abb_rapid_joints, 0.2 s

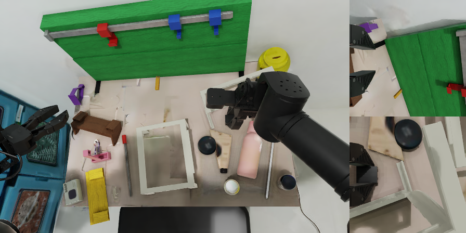R joints -27 -49 53 -93 9 29 62, 409 -224 21, -1 26 -97, 100 1 -1, 31. L joints 38 38 24 -125 30 29 -23, 400 324 180, 75 -35 -56, -42 -91 0, 40. Camera 150 -205 829, 32 21 -93, 3 -98 -21
T_ROB_R: MoveAbsJ [-27.4,-48.8,53.1,-92.6,9.0,28.5,62.5], vmax, fine, tool0;
T_ROB_R: g_MoveTo 30.6;
T_ROB_L: MoveAbsJ [37.5,37.5,23.7,-124.6,30.5,29.2,-23.1], vmax, fine, tool0;
T_ROB_L: g_MoveTo 40.1;

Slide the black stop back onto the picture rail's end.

T_ROB_R: MoveAbsJ [-27.5,-49.8,52.6,-94.9,8.8,29.9,63.3], vmax, fine, tool0;
T_ROB_R: g_MoveTo 0.0;
T_ROB_L: g_MoveTo 41.3;
